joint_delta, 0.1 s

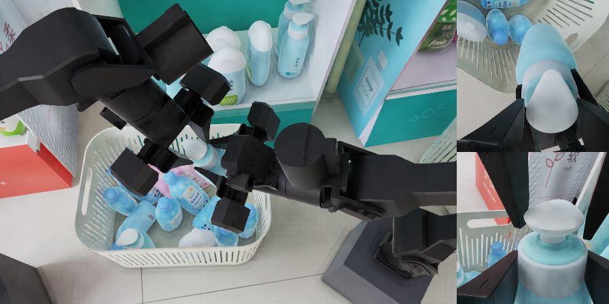R joints 24 62 29 12 12 -10, 148 -59 369, 49 80 -35, 87 -43 23, 37. L joints -7 114 118 -73 9 -111, 148 -44 400, 0 -38 -92, 67 -69 28, 32. Camera -112 -63 887, 46 -5 -89, -11 -99 0

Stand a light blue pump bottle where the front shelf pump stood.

R500501499500500500484 L510492498494503528516
